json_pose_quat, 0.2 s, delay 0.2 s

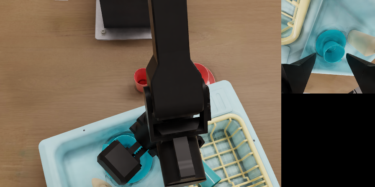R 384 4 114, 6 -30 -95, 70 -67 25, 67. Camera 539 11 787, -36 1 -93, 2 100 0
{"arm": {"position": [0.384, 0.004, 0.114], "rotation": [0.150, 0.913, 0.377, -0.030], "gripper": 0.067}}

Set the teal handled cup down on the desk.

{"arm": {"position": [0.386, 0.007, 0.112], "rotation": [0.156, 0.836, 0.522, -0.063], "gripper": 0.069}}
